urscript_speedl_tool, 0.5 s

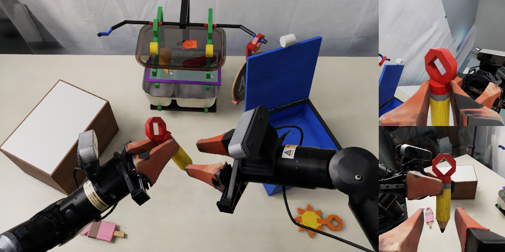R 19 481 221, -87 42 28, 37 16 92, 43. L -34 481 247, 80 -33 50, 26 -55 -79, 24. Camera 849, 0 86 50, 100 0 0

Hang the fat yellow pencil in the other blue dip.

speedl(in_tool([-0.031, 0.020, -0.037, -0.16, -0.02, 0.24]), a=5) # right
rq_move(114) # right
speedl(in_tool([0.040, -0.109, -0.013, 0.36, 0.07, 0.27]), a=5) # left
rq_move(228) # left
